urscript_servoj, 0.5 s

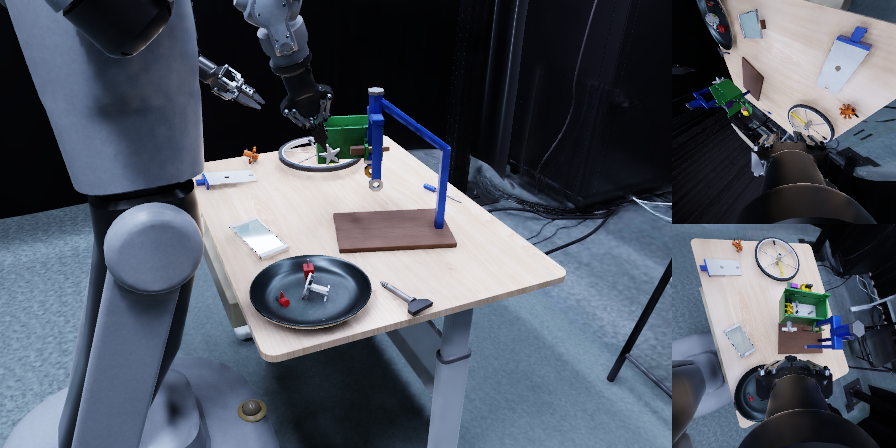R joints 72 82 -100 129 133 -29 35, 330 22 224, 35 10 -93, 91 -28 31, 0. L joints 138 -41 -83 -115 82 -27 -20, 314 427 192, 76 -35 -55, -11 77 -63, 33. Camera -24 -905 628, 33 81 -49, 93 -38 -1
servoj([1.2484, 1.4241, -1.7400, 2.2532, 2.3162, -0.5107, 0.6053]) # right
rq_move(255) # right
servoj([2.4026, -0.7152, -1.4426, -1.9994, 1.4243, -0.4739, -0.3408]) # left
rq_move(172) # left

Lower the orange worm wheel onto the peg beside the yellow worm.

servoj([2.3811, -0.6939, -1.2923, -1.8258, 1.4033, -0.3684, -0.4897]) # left
rq_move(170) # left
